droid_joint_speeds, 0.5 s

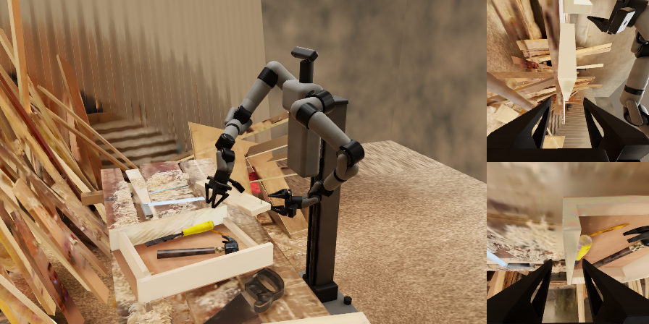R joints -40 -12 -59 -68 -86 -31 -70, 481 205 96, 42 8 -90, -13 99 3, 49. L joints 12 69 -79 -113 125 -43 -68, 192 112 14, 92 -39 0, 0 0 100, 55. Camera 927 1757 852, -33 -88 -34, -94 35 0

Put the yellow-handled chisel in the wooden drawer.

[0.03, -0.15, 0.03, 0.31, -0.18, -0.01, 0.21, 0.44, 0.00, 0.00, 0.00, 0.00, 0.00, 0.00, 0.00, 0.37]
